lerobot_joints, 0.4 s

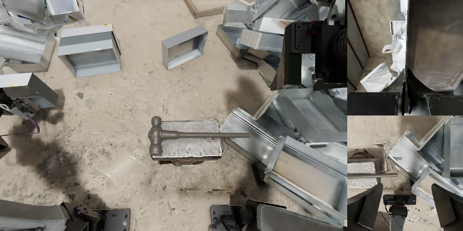R joints -11 85 109 -87 -4 -9, 273 -266 302, 45 -1 -89, -2 -100 0, 87. L joints 53 110 47 62 57 90, 385 520 174, 100 -8 -1, -1 -1 -100, 3. Camera 78 1 559, 44 -3 -90, -2 -100 2
{"right_j1.pos": -11.0, "right_j2.pos": 85.4, "right_j3.pos": 109.3, "right_j4.pos": -87.2, "right_j5.pos": -4.5, "right_j6.pos": -8.9, "right_grip.pos": 100, "left_j1.pos": 53.0, "left_j2.pos": 110.1, "left_j3.pos": 47.3, "left_j4.pos": 62.1, "left_j5.pos": 57.0, "left_j6.pos": 90.0, "left_grip.pos": 3}

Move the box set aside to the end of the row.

{"right_j1.pos": -11.0, "right_j2.pos": 85.4, "right_j3.pos": 109.3, "right_j4.pos": -87.2, "right_j5.pos": -4.5, "right_j6.pos": -8.9, "right_grip.pos": 100, "left_j1.pos": 53.0, "left_j2.pos": 109.8, "left_j3.pos": 47.3, "left_j4.pos": 62.9, "left_j5.pos": 57.3, "left_j6.pos": 90.0, "left_grip.pos": 0}
